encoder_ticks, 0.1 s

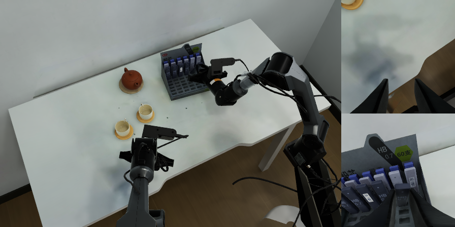R joints 43 123 -55 48 -57 -12, 477 -147 103, 95 -9 -29, -15 -97 -21, 17. L joints -17 58 -34 2 56 4, 171 230 149, 25 -8 -97, -57 -82 -7, 31. Camera -250 365 1123, 48 -25 -84, -46 -89 0
2540,3446,1421,2598,1404,1914,17,1853,2705,1659,2071,2688,2091,31

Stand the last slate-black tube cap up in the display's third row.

2532,3436,1431,2609,1441,1884,2,1853,2705,1659,2071,2688,2091,31
